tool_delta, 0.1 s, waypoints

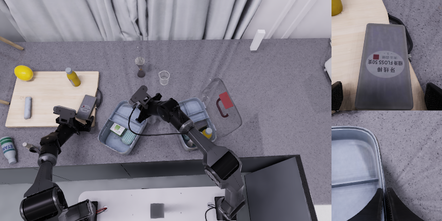R -71 921 394, -50 79 34, 57 1 82, 3. L -328 974 372, 22 62 75, 96 -3 -26, 86. Camera 1013, 3 92 38, 100 -4 0

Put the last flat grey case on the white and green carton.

R497500503500497499497 L499501510500501503501
